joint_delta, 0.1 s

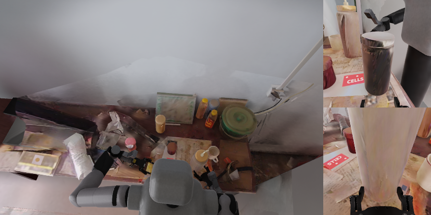R joints -64 9 20 -125 9 -9 38, 237 -200 38, 79 48 -38, 52 -85 0, 70. L joints 1 58 29 -94 -32 -18 -79, 225 135 41, -25 -90 -35, -97 25 3, 64. Camera -98 48 1300, 54 3 -84, 7 -100 1

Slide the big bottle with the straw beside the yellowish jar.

R578509453500470564477500 L500500500500500500500501
